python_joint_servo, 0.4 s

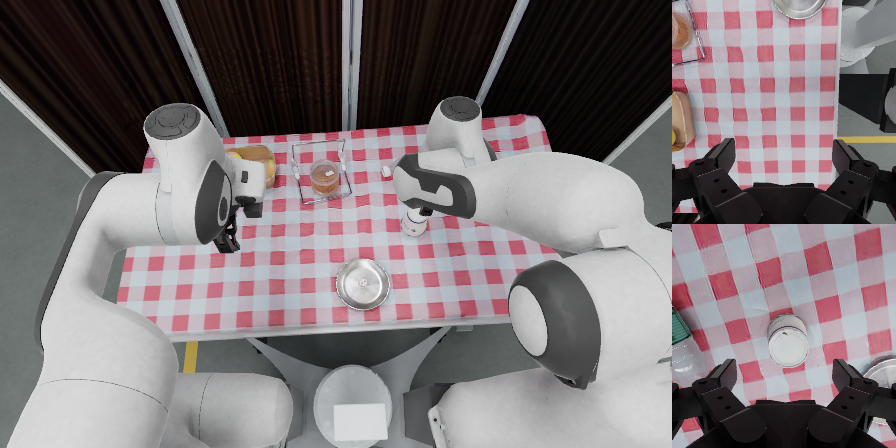R joints 3 3 8 -137 -1 141 67, 488 -160 161, 0 0 -100, -98 18 0, 85. L joints 1 -42 1 -153 0 112 45, 331 253 326, 1 -1 -100, -100 -2 -1, 85. Camera -3 44 1066, 42 2 -91, 2 -100 -1
right.servo_j([0.044, 0.059, 0.140, -2.399, -0.019, 2.464, 1.163])
right.gripper.move(0.085)
left.servo_j([0.010, -0.729, 0.012, -2.671, -0.006, 1.960, 0.779])
left.gripper.move(0.085)

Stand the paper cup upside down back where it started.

right.servo_j([0.044, 0.053, 0.141, -2.410, -0.013, 2.464, 1.160])
